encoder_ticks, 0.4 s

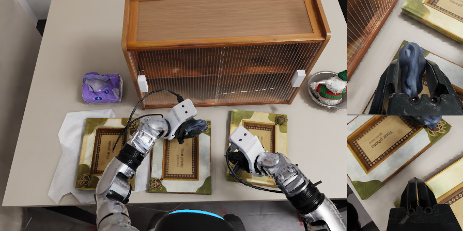R joints -30 -48 29 -21 42 59 28, 282 -69 57, 34 60 -72, 86 -52 -2, 0. L joints -46 32 -34 19 -23 39 -43, 371 25 47, 37 -70 -61, -88 -48 3, 35. Camera 2 5 860, 44 10 -89, 11 -99 -6
1708,1503,2377,1811,2531,2720,2362,0,1527,2407,1666,2266,1790,2492,1553,35

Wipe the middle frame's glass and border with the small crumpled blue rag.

1716,1485,2368,1813,2528,2703,2376,0,1502,2359,1649,2348,1813,2436,1555,0
